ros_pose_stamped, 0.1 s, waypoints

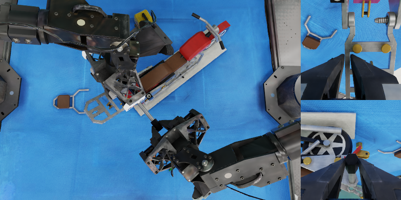R -106 -37 145, 38 32 -87, -65 76 0, 15. L -21 81 178, -17 19 -97, -77 -64 1, 6. Camera -141 5 675, 19 -3 -98, 1 -100 4
right_pose: {position: {x: -0.1063, y: -0.0369, z: 0.1452}, orientation: {x: -0.333, y: 0.907, z: 0.087, w: 0.243}}
right_gripper: {position: 0.0154}
left_pose: {position: {x: -0.0208, y: 0.0806, z: 0.1782}, orientation: {x: -0.896, y: 0.424, z: 0.119, w: 0.050}}
left_gripper: {position: 0.0057}

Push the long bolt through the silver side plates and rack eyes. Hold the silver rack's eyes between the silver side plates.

right_pose: {position: {x: -0.0963, y: -0.0268, z: 0.1414}, orientation: {x: -0.330, y: 0.908, z: 0.082, w: 0.243}}
right_gripper: {position: 0.0000}
left_pose: {position: {x: -0.0210, y: 0.0804, z: 0.1777}, orientation: {x: -0.897, y: 0.424, z: 0.117, w: 0.054}}
left_gripper: {position: 0.0000}
